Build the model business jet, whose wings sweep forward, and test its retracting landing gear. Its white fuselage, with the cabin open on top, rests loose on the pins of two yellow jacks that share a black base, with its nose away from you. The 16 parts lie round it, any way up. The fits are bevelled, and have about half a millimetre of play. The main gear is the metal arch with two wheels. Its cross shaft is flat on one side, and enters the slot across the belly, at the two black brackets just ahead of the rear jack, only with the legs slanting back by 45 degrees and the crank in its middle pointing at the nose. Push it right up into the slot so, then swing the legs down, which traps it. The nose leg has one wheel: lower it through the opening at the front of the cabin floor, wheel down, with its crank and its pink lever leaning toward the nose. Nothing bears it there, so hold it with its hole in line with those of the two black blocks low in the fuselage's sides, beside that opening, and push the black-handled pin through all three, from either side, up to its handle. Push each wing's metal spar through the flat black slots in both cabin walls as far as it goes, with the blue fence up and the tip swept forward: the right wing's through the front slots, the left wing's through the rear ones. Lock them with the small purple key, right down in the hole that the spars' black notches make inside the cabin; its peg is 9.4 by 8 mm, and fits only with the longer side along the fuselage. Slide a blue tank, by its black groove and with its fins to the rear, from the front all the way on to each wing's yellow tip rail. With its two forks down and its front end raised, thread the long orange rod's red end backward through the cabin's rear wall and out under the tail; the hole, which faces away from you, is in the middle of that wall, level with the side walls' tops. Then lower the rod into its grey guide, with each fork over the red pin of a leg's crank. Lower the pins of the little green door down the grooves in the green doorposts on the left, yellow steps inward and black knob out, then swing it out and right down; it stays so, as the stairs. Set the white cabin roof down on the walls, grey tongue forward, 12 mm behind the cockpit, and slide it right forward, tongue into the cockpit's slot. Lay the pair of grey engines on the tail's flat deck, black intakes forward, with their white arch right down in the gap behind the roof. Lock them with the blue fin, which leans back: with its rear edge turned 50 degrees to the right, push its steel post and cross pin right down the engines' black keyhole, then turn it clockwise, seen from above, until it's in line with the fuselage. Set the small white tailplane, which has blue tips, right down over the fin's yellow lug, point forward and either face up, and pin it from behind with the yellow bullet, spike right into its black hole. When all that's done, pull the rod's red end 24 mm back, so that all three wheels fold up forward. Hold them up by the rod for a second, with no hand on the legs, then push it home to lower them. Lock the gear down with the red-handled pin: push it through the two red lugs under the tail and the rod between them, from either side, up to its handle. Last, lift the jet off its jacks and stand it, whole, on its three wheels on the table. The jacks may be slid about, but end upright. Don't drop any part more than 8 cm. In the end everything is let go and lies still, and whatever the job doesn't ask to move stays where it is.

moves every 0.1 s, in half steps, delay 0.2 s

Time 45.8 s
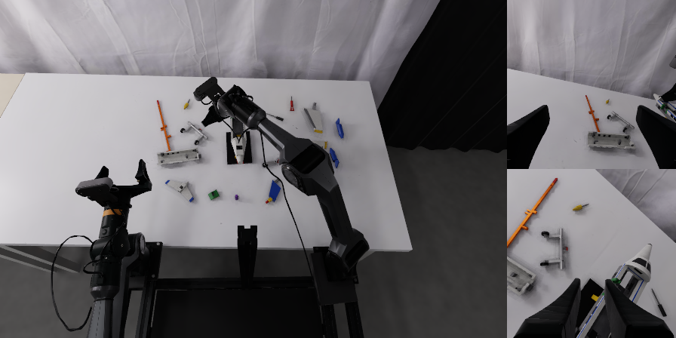C560 R472690410475581553573480565027 L414672349491506599598482510100

R450564496498492492500
R462552497498494492500
R470558497499496494500
R477558497499496494500
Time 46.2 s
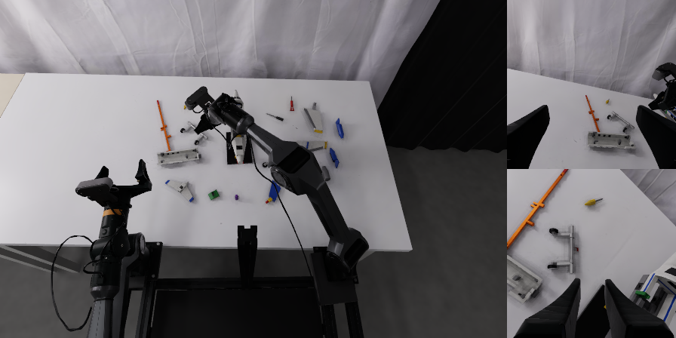C560 R465700409476583550570479568027 L414672349491506599598482510100

R480558503
R478552503
R481536505504498501500
R484526504
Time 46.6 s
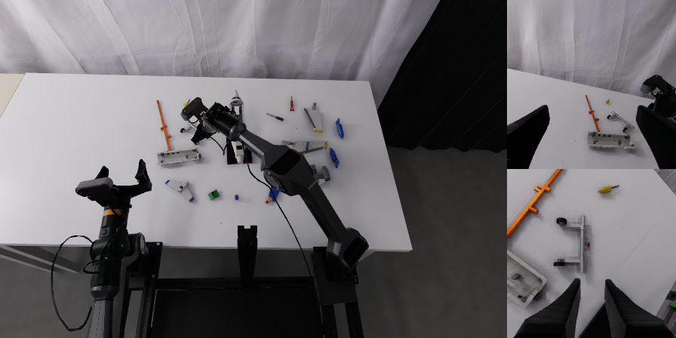C560 R464710408478585548568478570027 L414672349491506599598482510100

R488522503502498501500
R490524502
R493524504
R492522502
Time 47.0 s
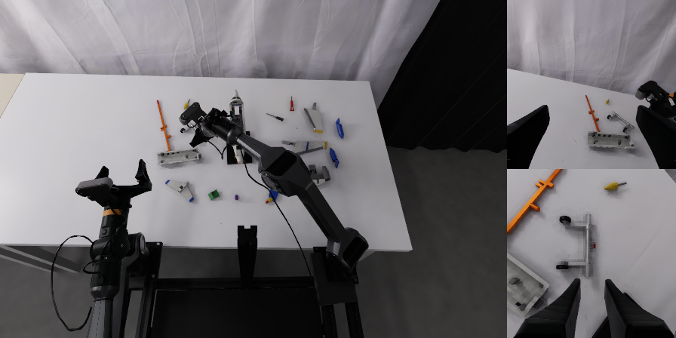C560 R462714408477585548567478571027 L414672349491506599598482510100

R492520502
R492518502
R494518501
R494512501
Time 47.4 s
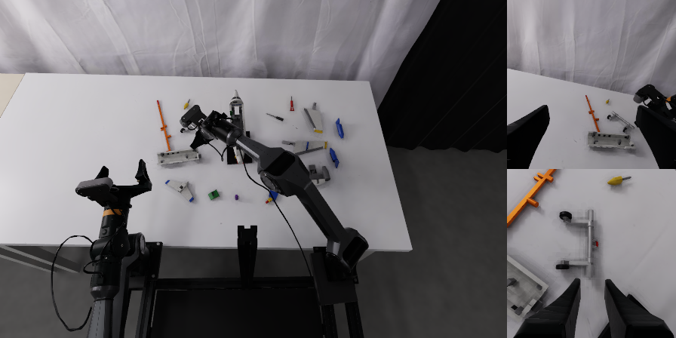C560 R462716408477585548568478570027 L414672349491506599598482510100

R497508503
R497504503
R497504503
R497504503
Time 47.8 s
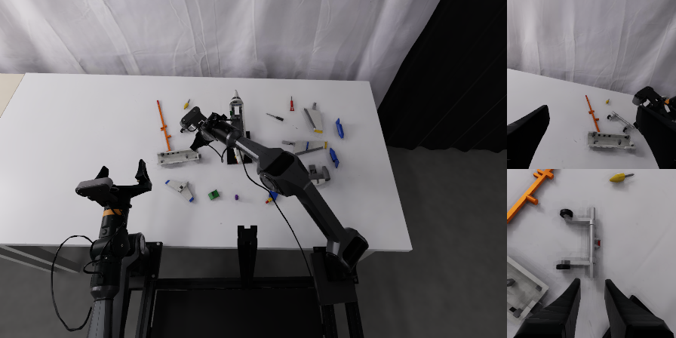C560 R461717408477585548567478571027 L414672349491506599598482510100

R497502503
R496504501
hold
hold
hold
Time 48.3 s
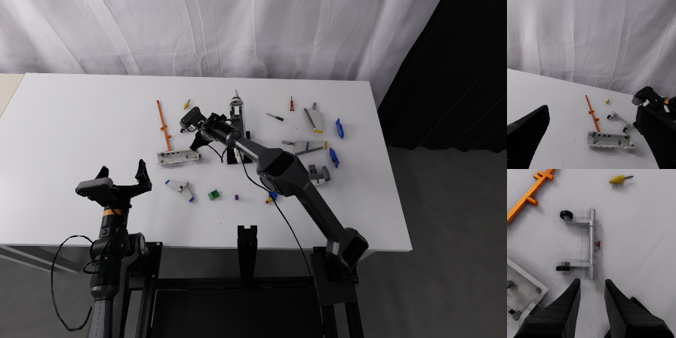C560 R461718408477584549567478570027 L414672349491506599598482510100

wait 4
R499510506
R498522511
R497528515
R498522517
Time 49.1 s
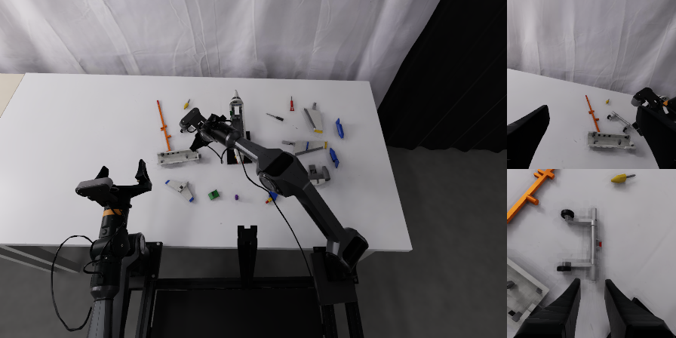C560 R461721408477585548567478571027 L414672349491506599598482510100

R498514517
R500504516
R500502516
R500504516
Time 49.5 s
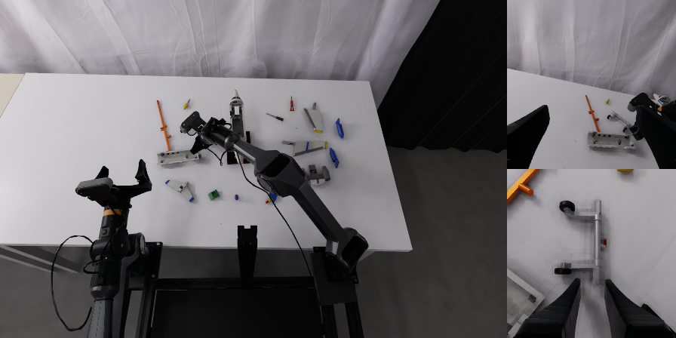C560 R460725409478585548567478571027 L414672349491506599598482510100

R500506516
R500508516
R501502512
R502498510
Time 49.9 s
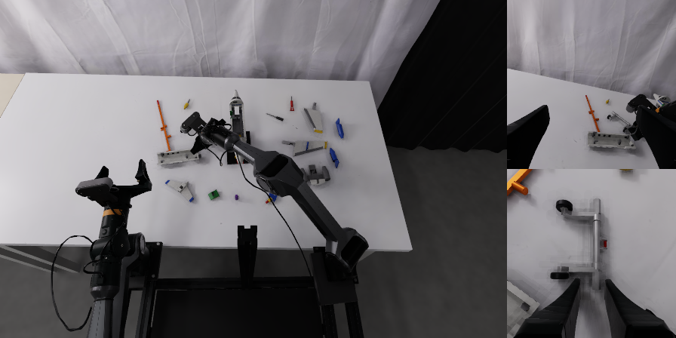C560 R460727411478585548567478570027 L414672349491506599598482510100

R502492510
R502492508
R502492508
R502492508
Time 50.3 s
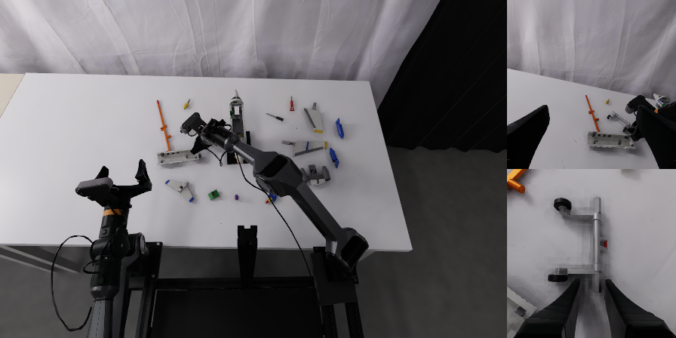C560 R460727411477584549568478570027 L414672349491506599598482510100

R502492508
R501496504
hold
hold
hold
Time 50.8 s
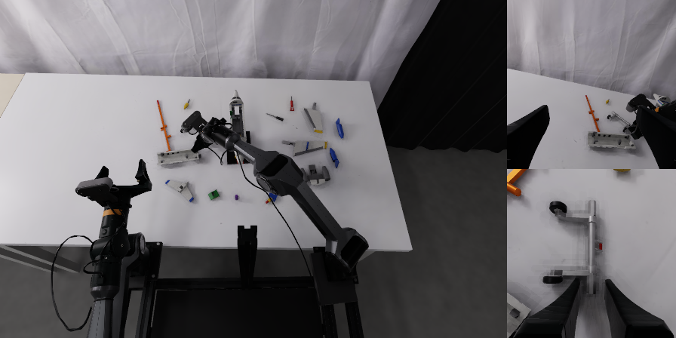C560 R460727412477584549567477570027 L414672349491506599598482510100

R498500499500500500473
R498500499500500500473
R500500498500500498486
R500500498500500498491
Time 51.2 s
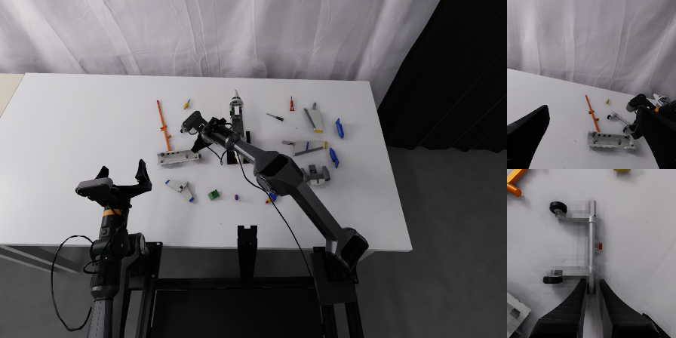C560 R460727412477584549568477570009 L414672349491506599598482510100

R500500498498500499491
R501500498498500499491
hold
hold
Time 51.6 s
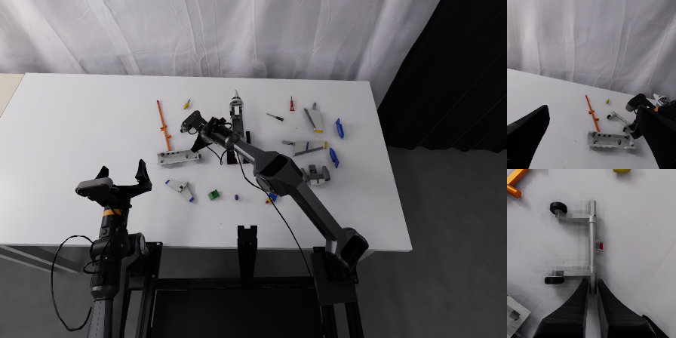C560 R460727412477584549567477570009 L414672349491506599598482510100

hold
hold
R500476500 L516504498487508507460
R498452500500500502491 L532510496476516512460
R495426505504500507491 L544506494473522515460
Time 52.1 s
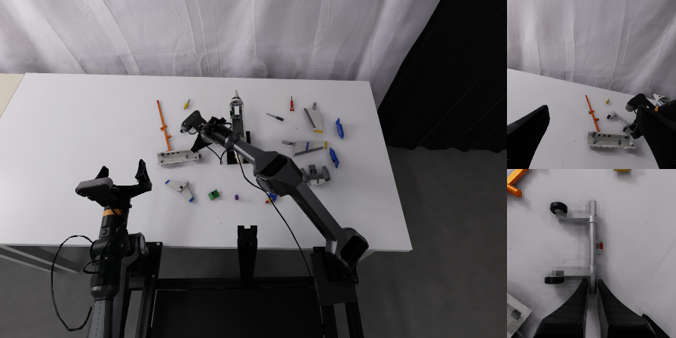C560 R460726412478585548567477570009 L414673349492507599598482509086

R490408511508500515491 L548500493475524516460
R489396515511500520491 L546498493479524513460
R490388519513500521491 L544488504481522505462
R492390518514502523491 L543478514481520496478
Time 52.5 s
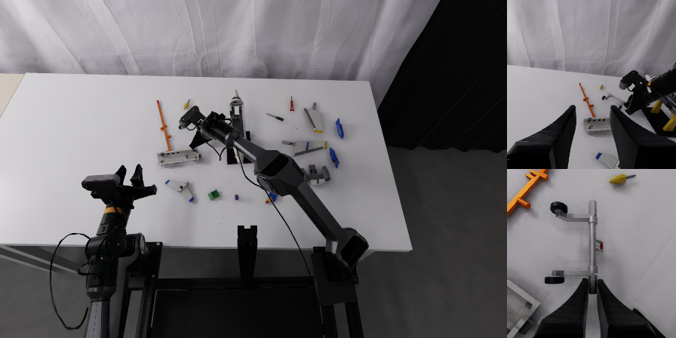C560 R459717412475583549568479570009 L421673348503521598600491499022

R492392518514502523491 L540468521482518492500
R494414516513500520491 L531472517486514491500
R495414514513500520491 L526470531487512487500
R495406512513500520491 L525468543486510483500
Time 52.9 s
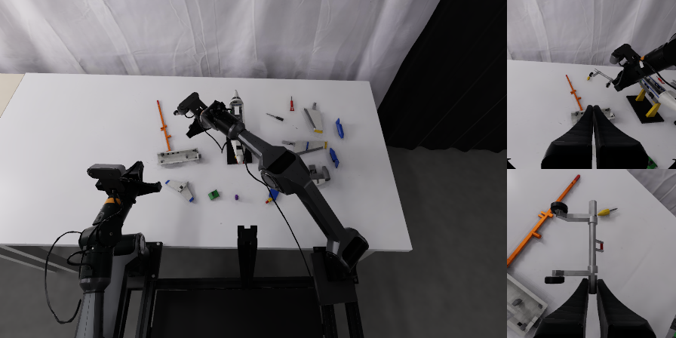C560 R458701414467577554570482569009 L427669351513531594599487490000

R497396511513500521491 L524460556485508479500
R497408511513500520491 L518464547489506482500
R498402511513500521491 L517472554489504482500
R500396510516500523491 L519482563485504481500
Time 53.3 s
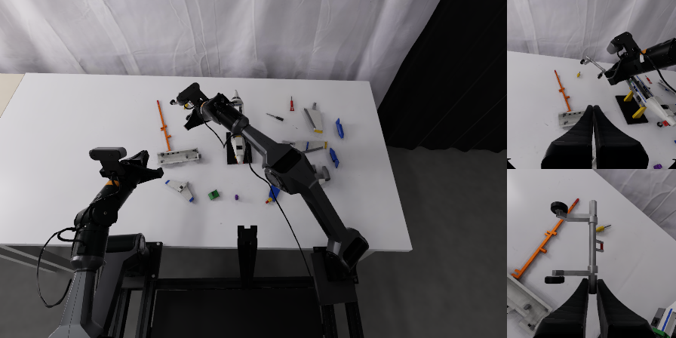C560 R458692415462573556571485568009 L430665357520537591597477488000

R502386510516500523491 L522484575485504479500
R502404510515500519491 L517482562490502484500
R506406507515500519491 L521488563490502484500
R509400502515500521491 L528494567488504482500
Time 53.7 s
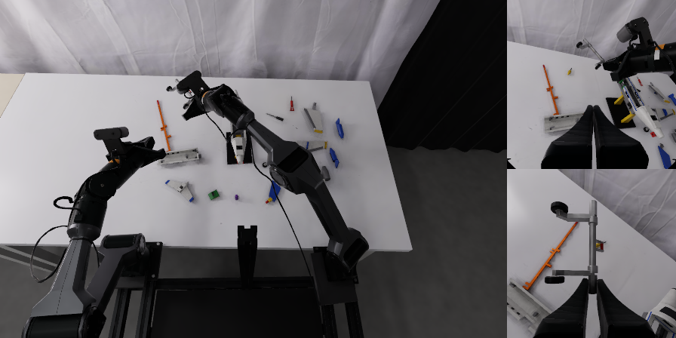C560 R458678415455566560573488568009 L433663368527543586593465488000

R511388502516500523491 L537500576485504479500
R509406502515500519491 L529498561488504484500
R523412503516498517491 L538502555488506486500
R535410502518494514491 L548508554486508485500
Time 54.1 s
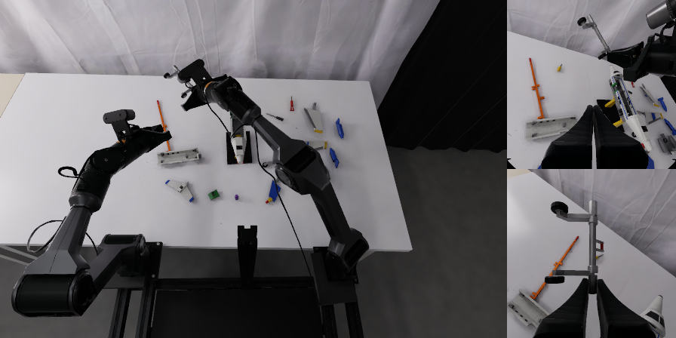C560 R459666415450560563573491567009 L438664377533548581589457490000

R546404501520492514491 L561512555483510481500
R538418503517494512491 L548508544486508485500
R550430502520490507491 L554514534487508487500
R563444503521486501491 L565520530485512487500
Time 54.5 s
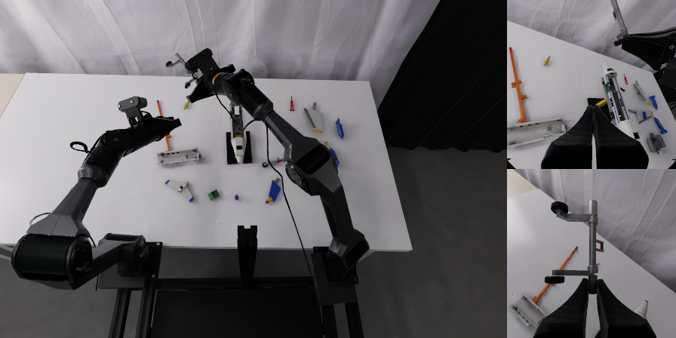C560 R465655415444553564571489570009 L446667386541553575586449489000

R578450506522484499491 L579526528482514486500
R563454507518488500491 L561518522485510487500
R567460504520492499491 L563520516485510489500
R572466501522494499491 L569524512483512490500
